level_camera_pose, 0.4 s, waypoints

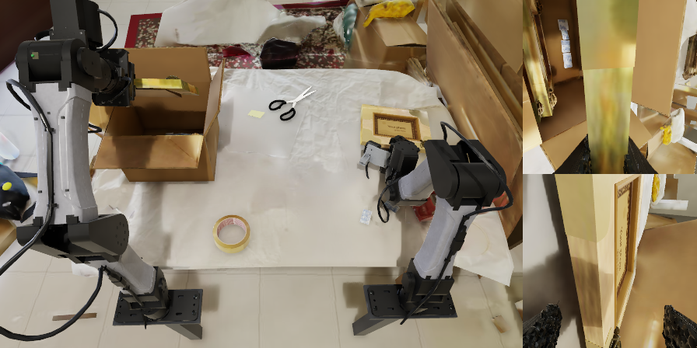R 413 798 619, 31 35 88, 9 -94 34, 66. L -283 454 527, -2 74 68, 3 -67 74, 17. Camera 844, -1 84 55, 100 1 0
R603700405531535588509406534066 L429613382498574568503433574017

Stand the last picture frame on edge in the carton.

R604701406531536588509407535066 L430629399493581559505442581001
